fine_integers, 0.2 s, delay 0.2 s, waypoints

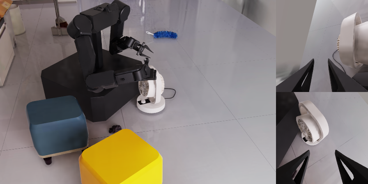R 415 -25 350, -2 68 -73, 92 29 25, 70. L 277 194 391, 81 34 -47, -20 -60 -78, 38. Camera 1222 -1341 1299, -47 68 -56, 82 57 0
41523,-2490,35032,-14311,-21560,-8311,7023,27672,19427,39100,-21001,7452,-9853,3793

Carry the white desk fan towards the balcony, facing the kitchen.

40907,1939,35032,-11298,-22883,-5720,7160,26073,14689,39100,-20415,7995,-9795,3779
